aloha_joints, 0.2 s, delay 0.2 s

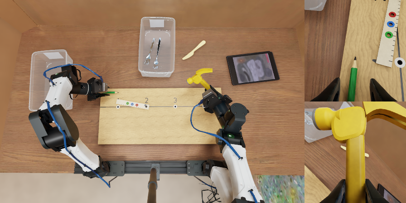R joints -7 63 24 16 -22 -49, 349 -236 183, 90 24 -37, 43 -68 60, 23. L joints 18 120 84 -62 44 107, 372 243 74, 8 -70 -71, -100 -8 -3, 35. Camera 145 0 919, 20 2 -98, 0 -100 -2
[0.307, 2.098, 1.471, -1.090, 0.761, 1.872, 0.38, -0.125, 1.095, 0.427, 0.271, -0.376, -0.848, 0.24]

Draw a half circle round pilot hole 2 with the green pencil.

[0.307, 2.098, 1.471, -1.090, 0.761, 1.872, 0.37, 0.134, 1.350, 0.380, 0.791, -0.656, -1.469, 0.00]
